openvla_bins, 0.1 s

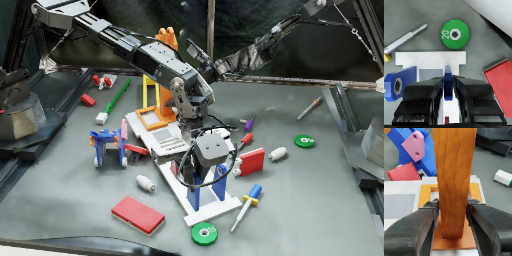R -68 -72 980, -87 46 -21, -47 -58 66, 22. L 6 117 746, 9 92 39, -89 25 -38, 9. Camera 587, 0 -83 -56

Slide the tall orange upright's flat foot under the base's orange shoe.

128 127 127 129 128 128 0 128 127 127 128 127 129 0
